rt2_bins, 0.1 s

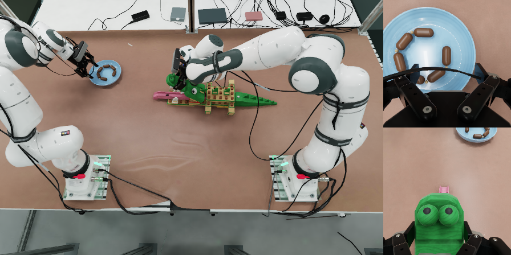R 423 79 161, 4 55 -84, 100 -7 1, 75. L 568 575 72, -9 -48 -87, -99 14 2, 88. Camera -268 -27 1087, 42 2 -91, 0 -100 -2

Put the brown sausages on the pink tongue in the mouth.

0 128 128 128 128 128 128 155 128 128 128 128 128 128 0
